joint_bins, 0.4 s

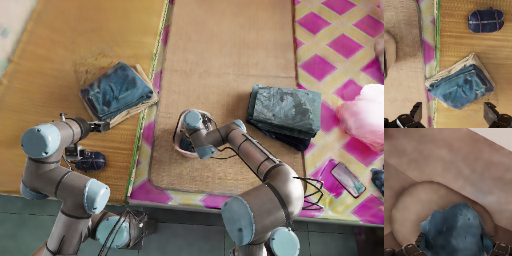R joints 117 -66 107 -132 -90 -80, 443 48 29, 0 0 -100, -96 -29 0, 80. L joints 72 -127 111 -102 -81 -16, 368 397 432, 49 1 -87, -2 100 0, 88. Camera 70 29 1253, 34 2 -94, 6 -100 0

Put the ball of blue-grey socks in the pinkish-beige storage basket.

128 129 128 127 128 128 127 128 128 128 128 128 128 255
